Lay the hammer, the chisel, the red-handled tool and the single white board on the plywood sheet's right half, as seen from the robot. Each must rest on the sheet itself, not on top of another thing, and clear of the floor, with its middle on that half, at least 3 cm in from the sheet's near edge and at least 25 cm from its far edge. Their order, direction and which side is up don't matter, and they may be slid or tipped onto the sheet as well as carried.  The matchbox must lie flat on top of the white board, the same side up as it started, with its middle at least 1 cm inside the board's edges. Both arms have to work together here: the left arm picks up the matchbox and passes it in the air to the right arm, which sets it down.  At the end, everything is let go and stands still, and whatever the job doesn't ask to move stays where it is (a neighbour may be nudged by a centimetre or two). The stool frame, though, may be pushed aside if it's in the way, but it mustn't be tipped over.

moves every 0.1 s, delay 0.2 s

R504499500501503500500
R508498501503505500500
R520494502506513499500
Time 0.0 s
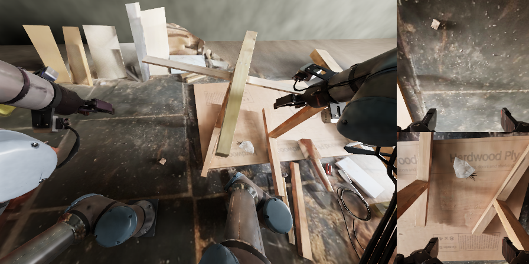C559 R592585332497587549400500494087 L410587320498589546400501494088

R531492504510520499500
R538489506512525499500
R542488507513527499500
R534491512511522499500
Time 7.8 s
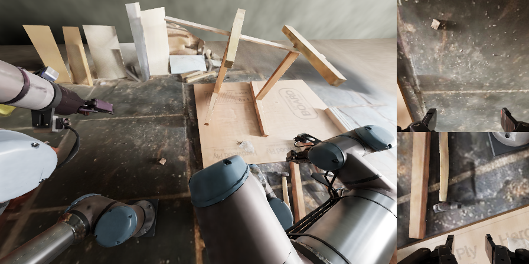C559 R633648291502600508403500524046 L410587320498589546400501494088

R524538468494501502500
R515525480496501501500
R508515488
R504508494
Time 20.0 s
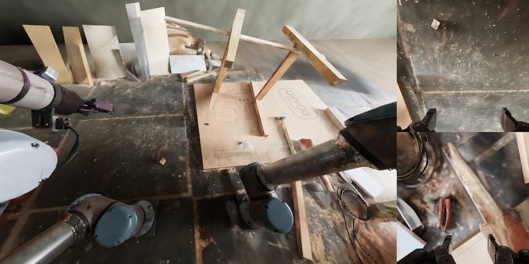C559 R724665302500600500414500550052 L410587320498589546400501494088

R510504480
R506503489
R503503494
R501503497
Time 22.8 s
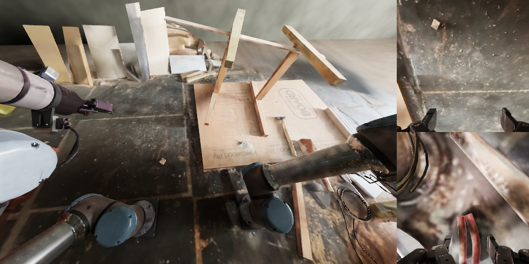C559 R732690293500600500422500562052 L410587320498589546400501494088

R500501501500500500460
hold
R500500501500500500463
R500500501500500500470
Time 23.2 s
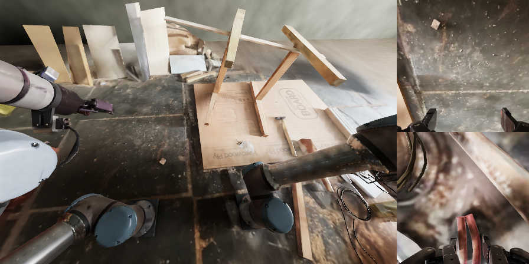C559 R732692293500600500422500563033 L410587320498589546400501494088

R500500501500500500470
R500500501500500500470
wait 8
R500495501
R499490502
R499474505
R499459507
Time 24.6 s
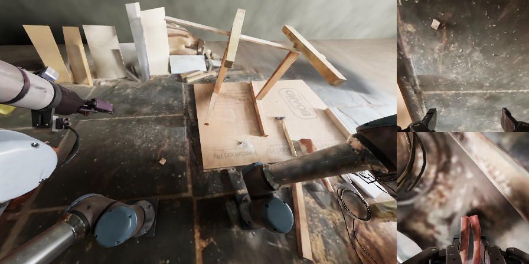C559 R732692293500600500422500563029 L410587320498589546400501494088

R499440514500496499490
R498428520500493499490
R496428531500481499490
R495432541500471500490
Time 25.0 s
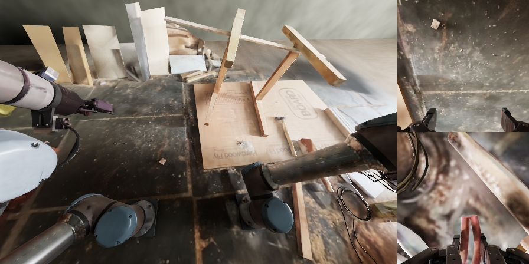C559 R731686295499600500422500562029 L410587320498589546400501494088

R493449548500460500490
R492464553500452500490
R492477555501448499490
R492486556501445499490
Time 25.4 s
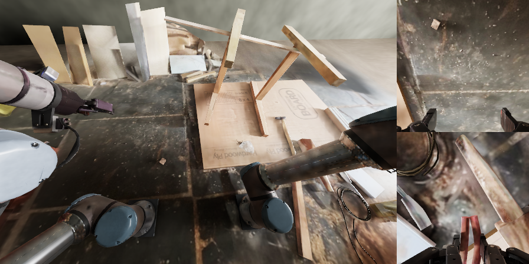C559 R730669304499600500410499544029 L410587320498589546400501494088

R492493556501444499490
R491497556500443500490
R491498557500443500490
R491499557500443500490
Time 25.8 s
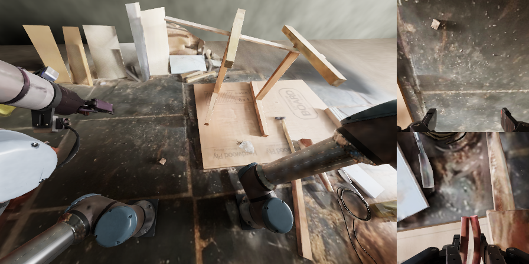C559 R728665317500600500400500501029 L410587320498589546400501494088

R492499557500443500490
R492499556500443500490
R492499556500443500490
R492499556500443500490
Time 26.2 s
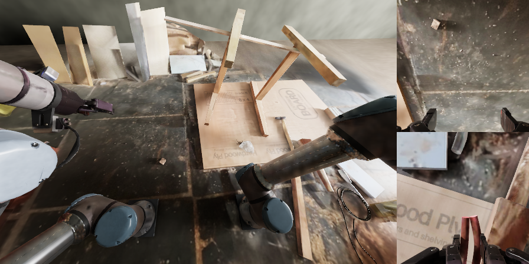C559 R726665331499600500411499455029 L410587320498589546400501494088

R491499556500443500490
R491499557500443499490
R491501556500444499490
R491503556500444499490
